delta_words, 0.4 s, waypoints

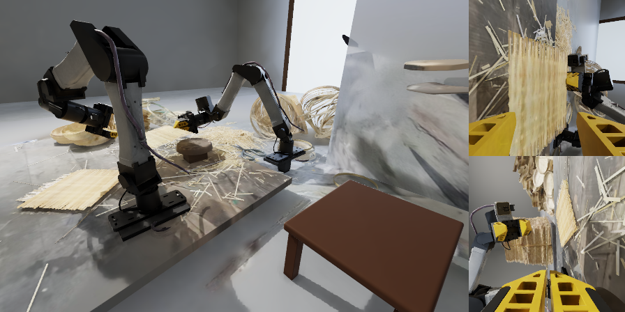R -264 256 918, -76 14 -63, 13 99 7, 2. L -423 194 739, 32 46 83, 30 -88 37, 52. Camera 458, 0 40 92, 100 0 0

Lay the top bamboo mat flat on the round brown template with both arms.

R right 26 up 26 away 12 ccw 4 tipleft 4 close 2 L right 12 down 11 away 25 tipaway 7 cw 1 tipright 7 close 1
